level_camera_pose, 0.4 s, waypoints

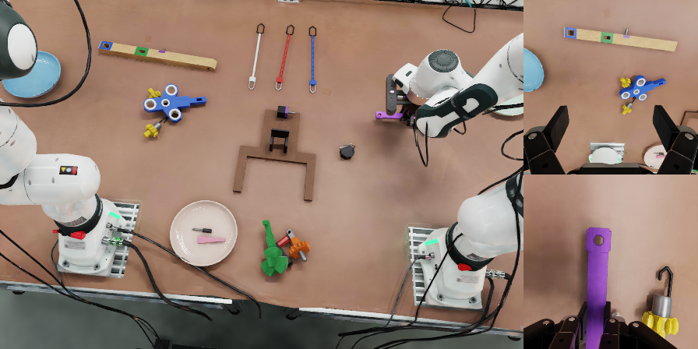R 488 1110 687, 8 98 16, 7 -17 98, 21. L -414 721 904, 1 100 -1, 100 -1 -7, 88. Camera 1153, 1 92 39, 100 -1 0
R622777422508598516507483598021 L396680476501600499600499493088

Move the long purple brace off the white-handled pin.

R624772419510598517506482598000
